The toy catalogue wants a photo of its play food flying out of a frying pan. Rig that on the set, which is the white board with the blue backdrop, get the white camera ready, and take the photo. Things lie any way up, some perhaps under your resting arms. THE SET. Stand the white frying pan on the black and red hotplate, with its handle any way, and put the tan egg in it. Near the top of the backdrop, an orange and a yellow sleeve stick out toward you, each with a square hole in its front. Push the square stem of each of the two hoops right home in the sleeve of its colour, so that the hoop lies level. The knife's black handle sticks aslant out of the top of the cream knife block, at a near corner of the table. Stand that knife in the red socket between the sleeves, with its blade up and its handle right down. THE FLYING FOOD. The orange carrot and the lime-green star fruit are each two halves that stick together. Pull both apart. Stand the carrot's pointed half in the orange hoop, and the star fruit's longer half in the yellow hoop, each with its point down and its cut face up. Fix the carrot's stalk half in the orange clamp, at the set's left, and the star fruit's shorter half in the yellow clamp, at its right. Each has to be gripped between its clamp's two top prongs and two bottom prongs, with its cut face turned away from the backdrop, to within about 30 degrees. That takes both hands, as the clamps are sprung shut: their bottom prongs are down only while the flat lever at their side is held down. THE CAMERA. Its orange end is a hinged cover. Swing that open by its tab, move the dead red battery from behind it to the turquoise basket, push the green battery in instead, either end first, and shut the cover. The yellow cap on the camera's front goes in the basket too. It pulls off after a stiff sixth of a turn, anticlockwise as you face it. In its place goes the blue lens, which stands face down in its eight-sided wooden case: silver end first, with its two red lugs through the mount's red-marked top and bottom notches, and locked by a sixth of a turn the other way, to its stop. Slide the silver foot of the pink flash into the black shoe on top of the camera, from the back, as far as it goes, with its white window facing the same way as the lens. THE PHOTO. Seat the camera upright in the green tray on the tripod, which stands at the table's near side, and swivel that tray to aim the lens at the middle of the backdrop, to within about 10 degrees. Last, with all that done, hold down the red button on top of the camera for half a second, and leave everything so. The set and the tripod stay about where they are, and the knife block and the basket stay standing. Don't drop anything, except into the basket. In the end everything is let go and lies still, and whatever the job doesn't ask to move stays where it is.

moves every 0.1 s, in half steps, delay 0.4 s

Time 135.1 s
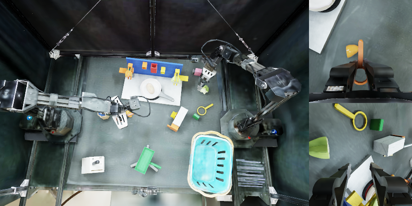C573 R565738337467582454464444426033 L471739309520597510454500589009

R532528455542434495500 L551452605503434497492
R529526460536442495500 L544456590503446497492
R526524464534448495500 L535458580503452497492
R521522470530456496500 L527464567503462497492
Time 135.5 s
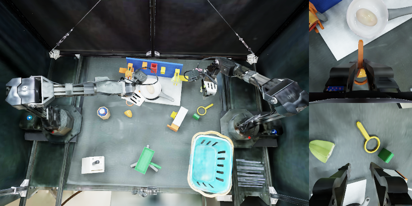C573 R570743328488594470502470405033 L481732330512597519416499555009

R518520473526460496500 L523466556505468497492
R517518479520468497500 L517468543505478497492
R512514482516474498500 L511472534505484497492
R511512487510482498500 L506478525503490495492
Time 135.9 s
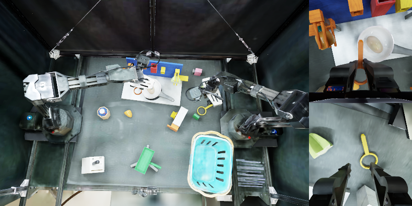C573 R574746322496599488533490406033 L487728343505597522404499527009

R510510489507488496500 L505480521503494495492
R507508494503494497500 L503478518503496495492
R505508495 L502480514503496495492
R503508497 L502480514503496495492
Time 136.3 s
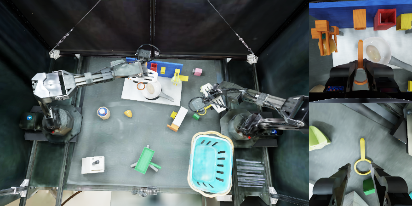C573 R576748319498600498547499412033 L489726346502597523402498518009

R503508495 L500480516503496495492
R503508495 L502480514
R503506497 L503478514503498495492
R503506497 L502480514503498495492
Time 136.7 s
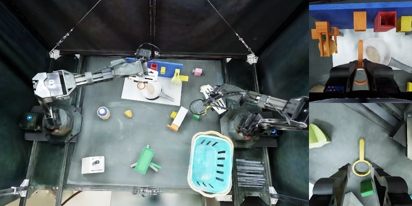C573 R577748319498600500549501413033 L490726347502597523402498517009

R503506497 L503480514503498495492
R503506497 L504478516503496495492
R505508497 L503480514503498495492
R503508497 L502480514503498495492
R505508497 L502480514503496495492
R503506497 L502480514503496495492
R503506495 L502480514503498495492
R503506497 L502480514503498495492
R505508497 L500480515503498495492
R503506497 L502480514503496495492
R505506497 L502480514503498495492
R503506497 L500480515503498495492
R503506497 L500480515503496497492
R503508495 L500480515503496497492
R503508495 L500480515503498495492
R503506497 L502480514505498495492
R503506495 L502478514505498495492
R503506495 L502478514503498495492
R505508497 L499480513
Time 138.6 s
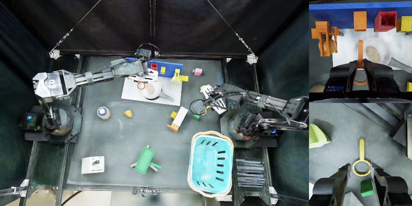C573 R577748319498600500549501413033 L490726347502597523402498517009

R503506497 L500480515503496495492
R503506495 L501480518503496495492
R503506497 L503480526
R503508495 L502480531
R503506495 L503480526
R503506497 L503480520
R503506497 L502480514
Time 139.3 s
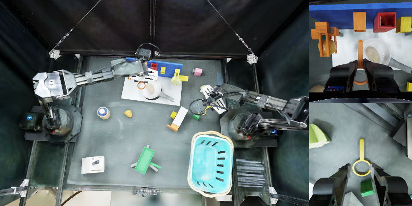C573 R577748319498600500549501413033 L490726348502597523401498517009

R503506497 L502478514
R503508495 L502480514
R503506497 L503478514
R503506497 L502480514
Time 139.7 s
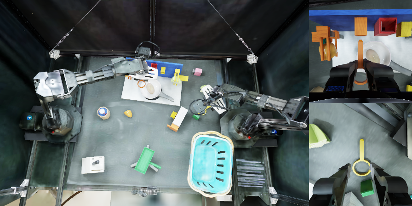C573 R577748319498600500549501413033 L490727349502597523401499516009

R503506497 L502480514
R503506497 L502480514
R503508495 L503478514
R503506497 L502478514
R505508497 L502480514
R503506497 L502480514
R503506497 L502478514
R503506497 L503478514
R505508497 L501482512
R503506497 L500484508
R503506495 L500486508
R505508497 L501484510
R503506497 L500484508
R503506495 L501482510
R503506497 L501484510
R503506495 L501484510
R503506497 L500486508
R503508495 L500482508
R503506497 L500486508
R505508497 L500486508
R503506497 L500482508
R505508495 L501476510
R503508495 L501476512
R503506497 L501478510
R503506497 L500484508
R503508495 L500488506
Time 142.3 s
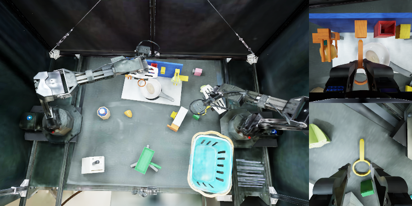C573 R577748319498600500549501413033 L490725350503597523401499516009

R503506497 L500488506
R503506497 L501488506
R503506497 L499488504
R503506497 L499488504
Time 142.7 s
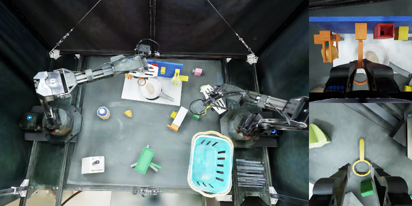C573 R577748319498600500549501413033 L490724351503597524401499516009

R503506497 L501488506
R503506497 L501488506
R503506497 L500488506
R505508497 L499488504
R503506497 L499488504
R503506497 L499490504
R503508495 L499488504
R505508497 L500488506
R503506497 L499488504
R503506497 L499488504
R503506497 L501488506
R503506497 L499488504
R503506497 L500488506
R503506497 L499488504
R503506497 L499488504
R503506497 L500488506
R505508497 L499488504
R503506497 L499488504
R505508497 L499488504
R503506497 L501488506
R503506497 L500488508
R503508495 L501488512
R503506497 L502490514
R503506495 L501492512
R503506497 L503492512
R503506497 L502494514
R503506497 L502494514
R503506497 L502494516500498500492
R503506497 L503494518
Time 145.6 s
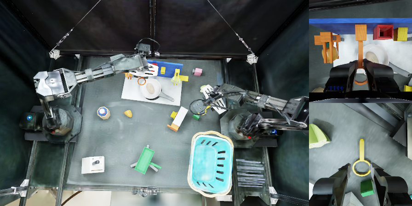C573 R577748319498600500549501413033 L490723351503597523401499516009

R503506497 L502494516
R503506497 L499494519
R503508495 L498496517
R503506497 L498494517
R503506497 L499494521
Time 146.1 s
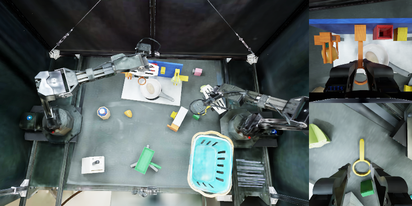C573 R577748319498600500549501413033 L491724352503597522401499516009

R503508495 L499494519
R503506497 L499494519
R503506497 L499496519
R503506497 L499494521501496498492
R505508497 L499494521
R503508495 L499494521
R505506497 L497494521
R503506497 L497494521501498498492
R503506497 L499496521
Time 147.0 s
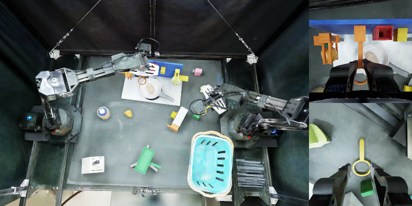C573 R577748319498600500549501413033 L491724352502598522401499516009

R503506497 L499498521
R503506497 L501496520
R503506497 L501496518500498498492
R503506497 L501494518
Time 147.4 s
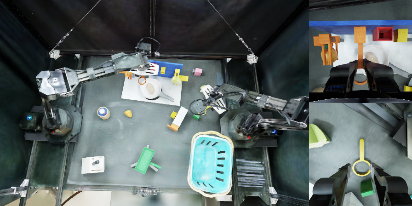C573 R577748319498600500549501413033 L491724353502598521401499517009

R503506495 L500494515
R503506497 L500496515
R503506497 L502496514
R503506495 L500498515
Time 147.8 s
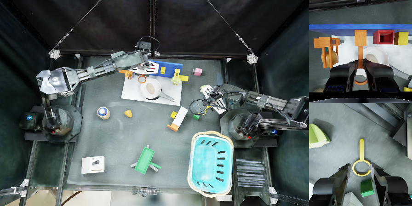C573 R577748319498600500549501413033 L491724355503598521401500516009

R503508495 L500496515
R503506497 L501494512
R503506497 L500496515
R503506497 L500496515
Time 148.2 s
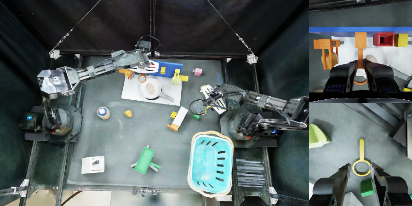C573 R577748319498600500549501413033 L491724355503598520401500516009

R505508497 L500496516
R503506497 L500496515
R503506497 L502496514
R503506495 L499496513
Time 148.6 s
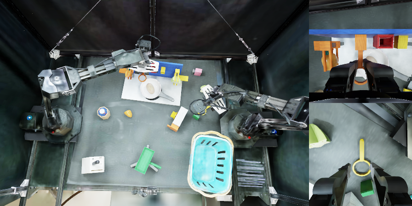C573 R577748319498600500549501413033 L491724356503598520401500516009

R503508495 L502496514
R503506497 L501496512
R503506497 L500496516
R503506497 L502496514
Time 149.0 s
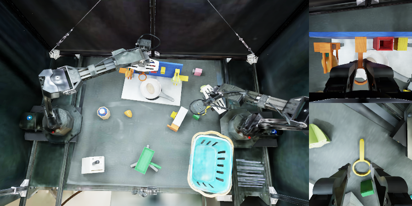C573 R577748319498600500549501413033 L491724357503598521401500516009

R503506497 L502496516
R503506497 L500496516
R503506495 L500496516
R503506497 L498496517
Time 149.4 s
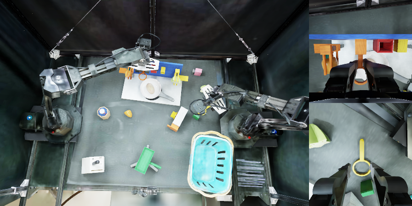C573 R577748319498600500549501413033 L491724358503598520401499516009

R503506495 L498496515
R505508497 L498496517
R505508497 L498498517
R503506497 L498496517
R503506497 L500500500500500500492
R503506497
R503506497
R503506497
R503506497
R503506497
R503506497
R505508497
R505508497
R503506497
R503506495
R503506497
R503508495
R503506495
R503506497
R503506497
R503506497
R503506497
R503506495
R503506497
R501506498
R503506497
R503506495
R503506497
R503506495
R501506498
R501506498
R501506498
R503506495
R503506497
R503506497
R501506498 L500500502
R503506495 L501500504
R503506497 L501500504
R503506497 L500500506
R501506498 L500498506
R503506495 L498498507
R501506498 L498500507
R503506497 L498498509
R501506498 L498498507
R503506497 L498498509
R503506497 L498498509
R503506497 L496498509
R501506498 L496498509
R501506498 L496498509
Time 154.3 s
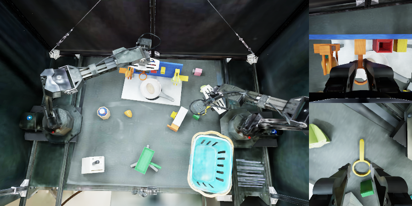C573 R577748319498600500550501413033 L492724358503598520401499516009

R503506497 L500500500
R503506495
R503506495
R503506497
R501504498
R503506497
R501504498
R503506497
R503506497
R501504498
R503506497
R503506497
R501504498
R503506497
R503506497
R501504498
R503506497
R503506497
R503506497
R503506497
R501504498
R503506497
R503506497
R501506498
R501504498
R503506497
R503506497
R503506497
R503506497
R501510498
R503518495
R502528493
R503536495
R503540495
R503540495
R505538495
R505534495
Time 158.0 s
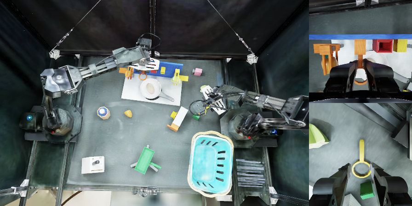C573 R577751319498600500550501413033 L492724358503598520401499516009

R503526495
R505520495
R505514495
R504510493
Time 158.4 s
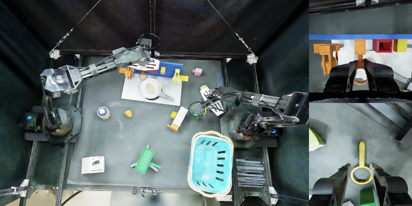C573 R577757319498600500550501413033 L492724358503598520401499516009

R505508495
R505508495
R505508495
R506508492
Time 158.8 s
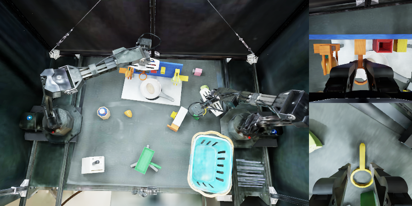C573 R576758319498600500550501413033 L492724358503598520401499516009

R506506492
R505506495
R505506495
R504506493
R505506495
R505506495
R505506495
R505506495
R505506495
R505506495
R505506495
R504506493
R505506495
R505506495
R504506493
R505506495
R505506495
R505506495
R504506493
R505506495500500498467 L499500502500500500540
R504506493499500496467 L500500500500500500540
R505496495500500498481 L499494496498500500538
R505486495500500498494 L499486490499500502518
R503458497500500498494 L499464482498502500506
R500434500500498500494 L501446479
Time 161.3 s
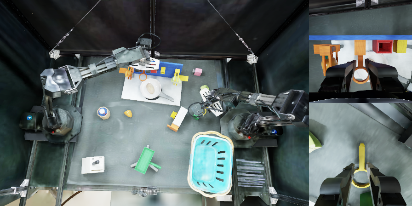C573 R577759318498600500550501413007 L491724359503598520401500516037

R486398503512484514494 L482432453494498491500
R475374508523468527494 L465422426489492482500
R456358513529456532494 L439448392479480472500
R443352519530448528494 L425486366468474471500
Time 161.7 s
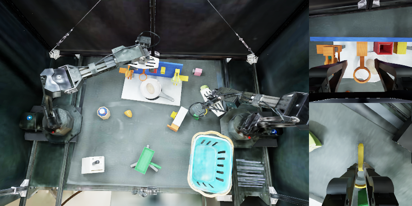C573 R577753317499600499550500413007 L491721359502598520401499515055

R424358526523448517494 L427538360461466475500
R409366533518448508494 L432574364456462482500
R388396545510452498494 L447602379455460493500
R373422553505454488494 L459612395457462501500
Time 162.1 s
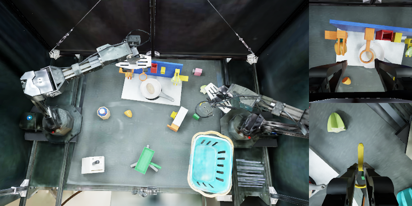C573 R572729320482598512568521430006 L481710346515598512401515501056

R360464558500460484494 L470608415463466507500
R352492560495462481494 L475602428466468511500
R363526555493470481494 L478594439470474514500
R376544548493474481494 L478588448475476517500
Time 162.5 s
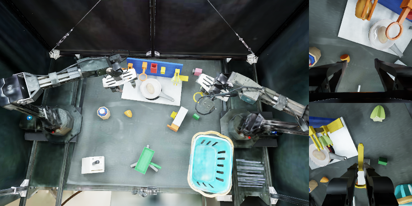C573 R555710327478597513586526456006 L472724328523597494406521471056

R396554537494478483494 L482574455479482516500
R411556531495482487494 L486562460481486515500
R430556524495486489494 L487546466486492512500
R443554519496490491494 L488538470488494511500
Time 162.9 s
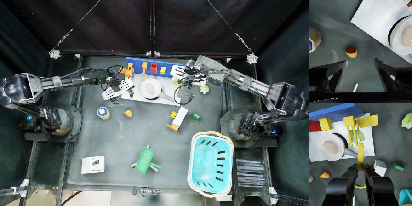C573 R531712337488599505596513474006 L469739320522596483413511451056

R453542512498492492494 L491524473492498508500
R463534509499494494494 L489518474493500506500
R472518503500494498494 L492514475493502506500
R480510503 L490514478493502506500
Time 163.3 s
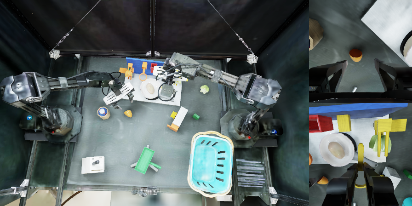C573 R519724342497600500598503482006 L468745318519596479417505444056

R486500502 L490512478493502506500
R490494501 L490512478493502506500
R492492500 L492512477493502506500
R492490500 L490512478493502506500
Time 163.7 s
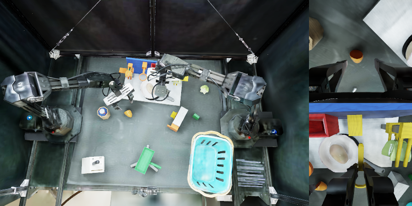C573 R515730344500600498599500485006 L468746318519596479418504444056

R491490498 L490512478493502506500
R491492498 L490512478495502505500
R494492500 L490512476496504507500
R494492500 L492512477495504505500
R494494500 L490512478493502506500
R494494500 L490512478493502506500
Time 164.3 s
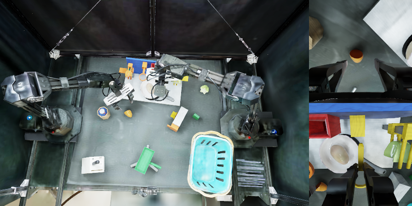C573 R515730344500600499599500485006 L468746318519596479418504443056

R496494499 L492512477493502506500
R496494499 L490512478493502506500
R496494499 L490512478493502506500
R496494499 L493512479495502505500
R496494499 L491512480495502505500
R496494499 L492512477495504505500
R496494499 L491512480493502506500
R494494500 L491510480493502506500
R496494501 L490512478493502506500
R496496499 L491512480495502505500
R498496500 L492512477495504505500
R498496500 L490512478493502506500
R498496500 L491512480493502506500
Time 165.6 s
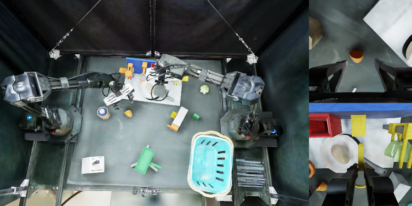C573 R514729344500600499599500485006 L468746318519596479418504443056

R498496500 L490512478495504505500
L491512480495502505500
L490512478495502505500
R499496502 L490512478493502506500
L491512480493502506500
R499498504 L491512480495502505500
R501500506 L491512480495504505500
R501500504 L490512478494504508500
R504500507 L491512480493502506500
R504500509 L491510480495502505500
R504502507 L493510479495502505500
R502500510 L493510479495504505500
R502500510 L493510479495502505500
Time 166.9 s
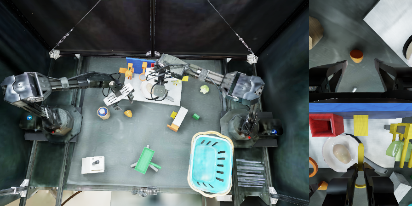C573 R514729344499600499599501486006 L468746317519596479418503443056

R505500511 L493510479495502505500
R505500511 L493510479495502505500
R505498513 L493510479495502505500
R505500513 L493510479493502506500
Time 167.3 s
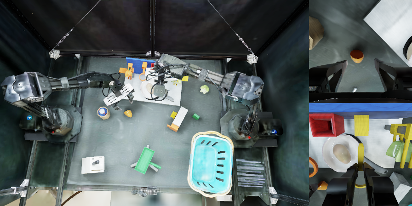C573 R513729344499600499599501486006 L468746318519596479418504444056

R507500513 L493510479493502506500
R507500513 L493510479495502505500
R505500513 L495510479495502505500
R505500513 L495510479495502505500
R505500513 L495510479495502503500
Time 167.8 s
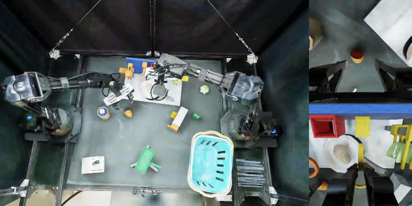C573 R513729345499600499599501487006 L467746318518596479418503443056

R506500515 L495510479495502503500
R506498515 L493510479493502506500
R508498515 L492510477493504506500
R505498513 L492510477493504506500
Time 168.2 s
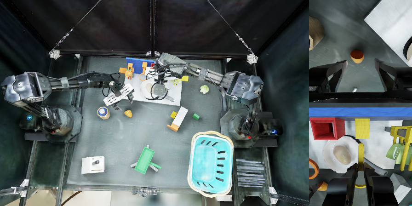C573 R513729345499600499599501487006 L468746318519596479418504443056

R507500513 L493510479495502505500
R507500513 L493510481495502505500
R505500513 L493510479495502505500
R505502513 L495510479495502505500
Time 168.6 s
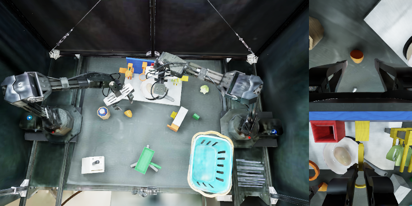C573 R514729346499600499599501487006 L468746318519596479418503443056

R505500513 L493510481495502505500
R507500513 L493510481495502505500
R507498513 L495510479495502503500
R505498513 L493510479495504505500
R506500515 L493510479495504505500
